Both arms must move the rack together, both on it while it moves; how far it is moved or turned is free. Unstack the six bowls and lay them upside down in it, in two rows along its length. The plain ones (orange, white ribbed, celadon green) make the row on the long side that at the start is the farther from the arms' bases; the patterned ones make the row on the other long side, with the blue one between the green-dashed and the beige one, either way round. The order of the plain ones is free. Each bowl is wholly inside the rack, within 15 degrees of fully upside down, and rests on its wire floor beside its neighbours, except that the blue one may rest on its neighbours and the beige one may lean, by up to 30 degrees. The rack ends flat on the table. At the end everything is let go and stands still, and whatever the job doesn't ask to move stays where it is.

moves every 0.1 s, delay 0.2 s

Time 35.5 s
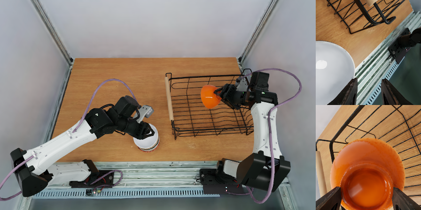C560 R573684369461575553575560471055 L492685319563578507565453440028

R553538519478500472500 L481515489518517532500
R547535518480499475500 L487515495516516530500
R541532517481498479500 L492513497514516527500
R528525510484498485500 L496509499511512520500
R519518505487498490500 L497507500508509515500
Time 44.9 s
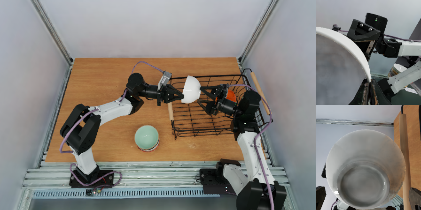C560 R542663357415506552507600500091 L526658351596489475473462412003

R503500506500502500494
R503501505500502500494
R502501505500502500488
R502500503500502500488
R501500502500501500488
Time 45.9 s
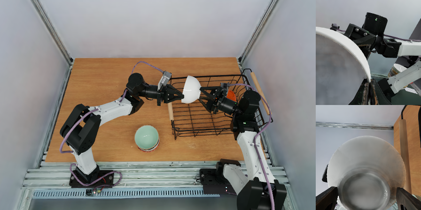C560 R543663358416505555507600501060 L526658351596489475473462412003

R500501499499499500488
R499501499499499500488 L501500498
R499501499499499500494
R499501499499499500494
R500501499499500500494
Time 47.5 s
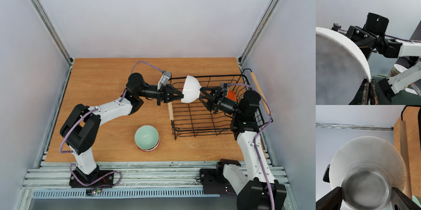C560 R543663359417506555507600500053 L526658351596489476473462412005

R500494501505499499500 L502503501
R500492501507499499500 L502505502497500502500
R500492501506499499500 L502505502497500502500
R503501498503500497500 L497511503499500503500
R507510495499500496500 L492517504502500505500
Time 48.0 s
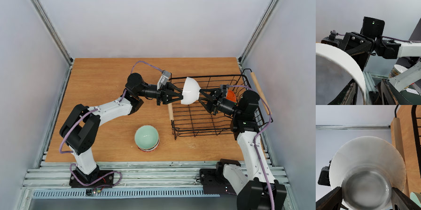C560 R543665358417508555506600495053 L526657351596488476473464411027

R517517496496505492500 L484526508507497509500
R527522498493510488500 L477535510511495512500
R529523503492513482500 L470534505518493515500
R527521506491513478500 L468532497523493517500
R521523510489509474500 L467534486525495521500
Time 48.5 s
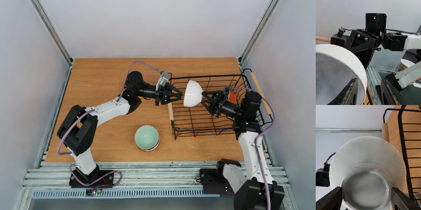C560 R549672358422518560515598490053 L522661354598497481481473406028

R520530513485508473500 L465540481525495524500
R519535515482506471500 L460547477524496527500
R517535513481504471500 L456551473523497530500
R514531511482501470500 L450555467522499532500
R515528511482500470500 L446558463521500534500
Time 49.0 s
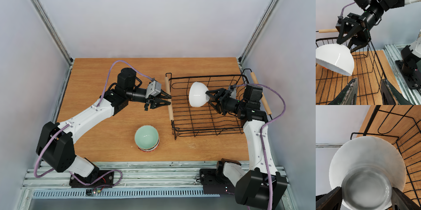C560 R556681365438550561543586474053 L510664347597522492490508401028

R515526510483500469500 L442562459519502535500
R516524510483500469500 L441563458518503536500
R517522508483499469500 L442562458516505536500
R518520508483499469500 L444560459515506536500
R519518507483499469500 L448556464515507536500
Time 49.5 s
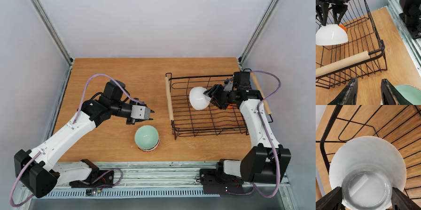C560 R559690371457577548568562461053 L493674335585552506485534407028

R518516505483498468500 L451553469514508536500
R517514505484498469500 L457549476514508535500
R517512504485498469500 L461546481514509535500
R514510505487498472500 L469543486514510534500
R511509505488498475500 L474540490514511533500
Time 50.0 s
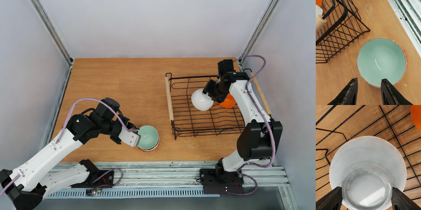C560 R562698378485594531586528457053 L477686323563576517462549421028

R509505503490498480500 L482537492512512530500
R508502501493499485500 L488534492510513528500
R509498496495500489500 L492531493506510523500
R509495493496501492500 L494527494503508518500
R508493492497501494500 L493521497500503513500
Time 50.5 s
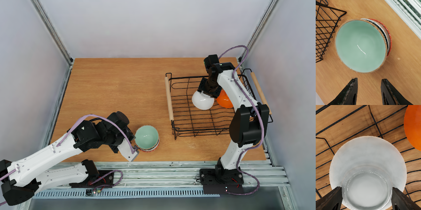C560 R562703383504598521591505460053 L473694318540588525433547443028

R507494493497501494500 L492519498498501510500
R507495493497501495500 L493518497496500508500
R506495493497501495500 L493517496496500507500
R505496493497501496500 L494517495495500506500
R504498494498501497500 L494517495495500506500
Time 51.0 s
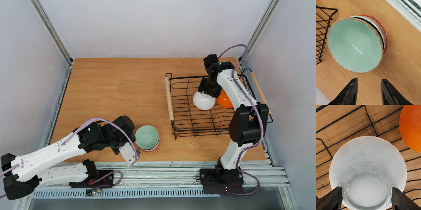C560 R563702382507598520591502460053 L473695318536589528429545447028

R503500496 L495515496495500506500
R502501498 L497510496497500504500
L499505497
L499501497
hold
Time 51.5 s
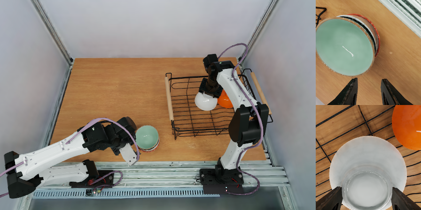C560 R565701381510598518592498460053 L471699317530592525426539445028

hold
L501498499
L501498499
hold
hold
hold
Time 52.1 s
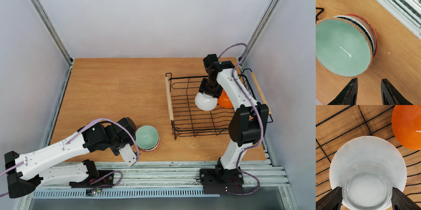C560 R565701381510598518591498460053 L471699317530592525426539446028

hold
hold
R499502512503499501500 L509502506503499496500
R500503523506499501500 L517504512507498493500
R502513530506499501500 L520517511507499493500
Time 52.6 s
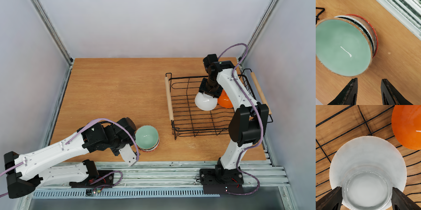C560 R564701381510598518591498459053 L471699317530592525426539445028

R503520533506499501500 L520528509507500495500
R503524523504499501500 L515533510506500498500
R504526512502499500500 L512532512504499500500
R504523502499499500500 L509524513504498500500
R503521497 L507518512503498501500
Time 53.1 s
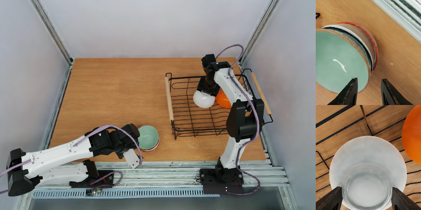C560 R564708389510597522591501459053 L475711317532591526426541447028

R503513499 L505509511503498500500
R503509500 L504503510503498499500
R503506500 L502501509503498499500
R503505500 L501501509503498500500
R503504499 L500501508503498500500
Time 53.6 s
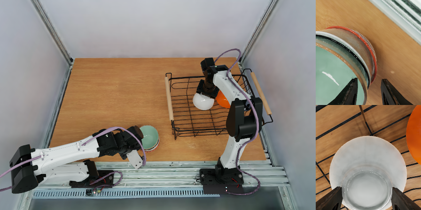C560 R564713388510597521591500459053 L476715318532591526425541447028

R502502499 L500501508503498500500
R500501500499499500517 L499501507503498500472
R499501499499499501517 L499501505502499501472
R499501499499500501514 L500500503501500501486
R499501499
